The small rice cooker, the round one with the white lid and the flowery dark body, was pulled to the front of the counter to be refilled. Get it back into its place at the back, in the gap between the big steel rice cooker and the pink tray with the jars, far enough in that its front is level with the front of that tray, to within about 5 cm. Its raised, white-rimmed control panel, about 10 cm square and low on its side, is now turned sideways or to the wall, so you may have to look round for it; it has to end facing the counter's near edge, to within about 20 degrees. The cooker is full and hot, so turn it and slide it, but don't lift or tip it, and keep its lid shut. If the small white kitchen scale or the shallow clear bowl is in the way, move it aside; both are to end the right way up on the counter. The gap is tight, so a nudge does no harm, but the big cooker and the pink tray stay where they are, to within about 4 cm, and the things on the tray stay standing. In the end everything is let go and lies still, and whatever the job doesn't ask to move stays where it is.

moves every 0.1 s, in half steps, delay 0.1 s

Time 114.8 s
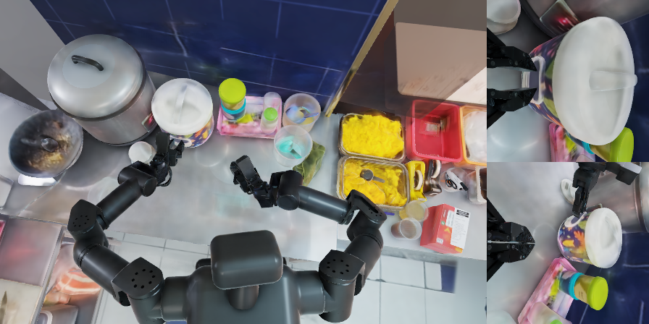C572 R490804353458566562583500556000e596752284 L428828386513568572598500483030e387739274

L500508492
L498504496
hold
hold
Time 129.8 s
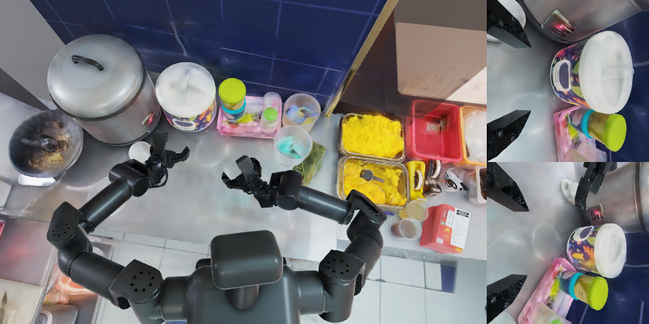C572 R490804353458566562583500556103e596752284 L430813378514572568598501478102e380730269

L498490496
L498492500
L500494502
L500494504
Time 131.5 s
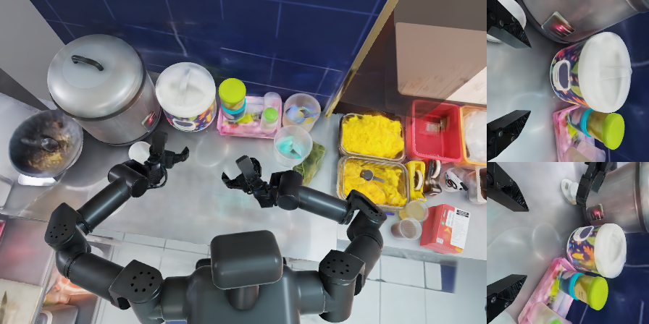C572 R490804353458566562583500556103e596752284 L430812378514572568598501478102e379729268

hold
hold
hold
hold
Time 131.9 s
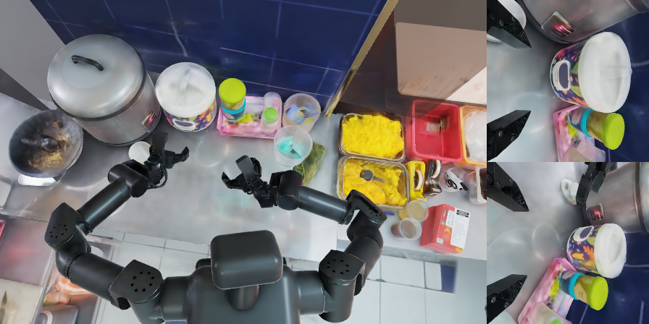C572 R490804353458566562583500556103e596752284 L430812378514572568598501478102e379729268

done
